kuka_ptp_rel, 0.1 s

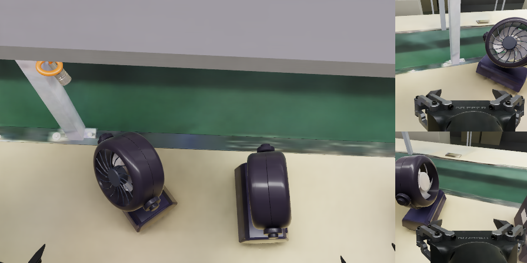R joints -121 73 71 136 19 -31 -38, 300 -340 175, 79 21 -58, 27 -96 3, 102. L joints 130 -72 -73 -135 -28 30 31, 293 340 160, 78 -22 -59, -26 -97 3, 102. Camera 157 -19 1151, 36 2 -93, 5 -100 0

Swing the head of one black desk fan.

R: PTP_REL {A1 0.81, A2 -2.63, A3 0.81, A4 -0.36, A5 1.28, A6 -0.71, A7 -2.37}
